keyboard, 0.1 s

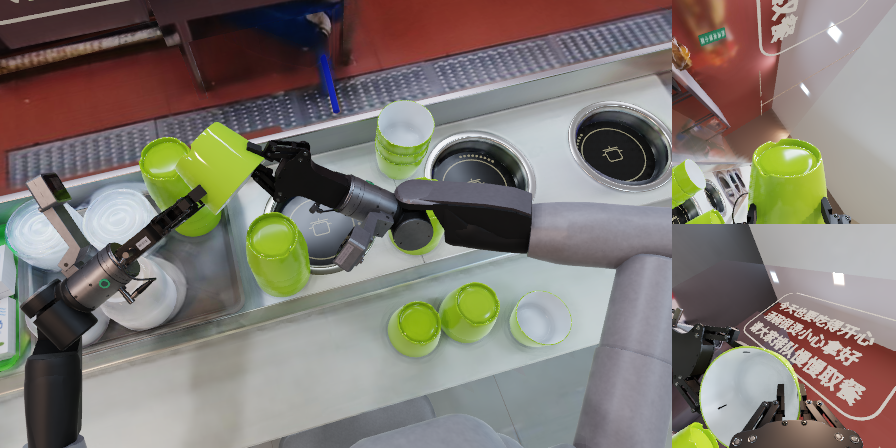R -110 560 351, -86 -48 15, 49 -72 48, 13. L -179 598 316, 78 -30 55, 5 -84 -54, 70. Camera 1047, 0 91 41, 100 0 0

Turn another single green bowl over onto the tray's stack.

R> a3 f3 w2 q2 z2 L> a3 f1 w2 j1
